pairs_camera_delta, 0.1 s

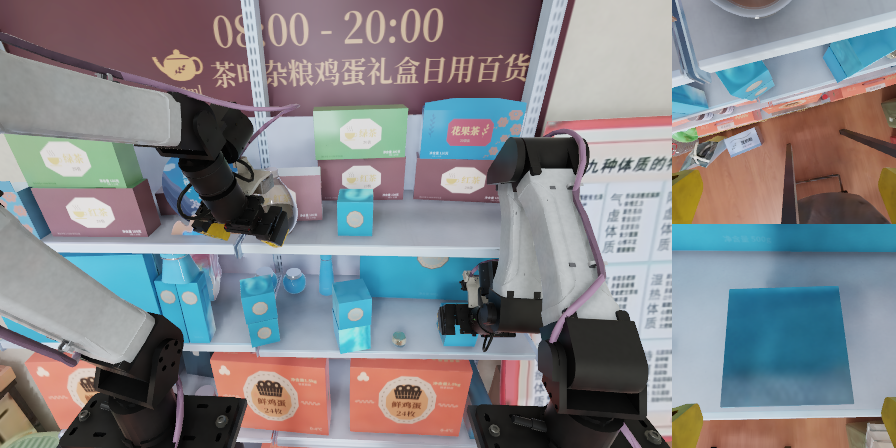R 306 226 785, 3 32 95, 100 -1 -3, 94. L -152 24 597, 15 59 79, 96 11 -27, 93. Camera 670, -2 -88 -47

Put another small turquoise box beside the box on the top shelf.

R: position x=+0 y=+0 z=+0 | L: position x=+2 y=-2 z=+2 rotation rx=+0.9 ry=-0.4 rz=-0.3 grip=+1
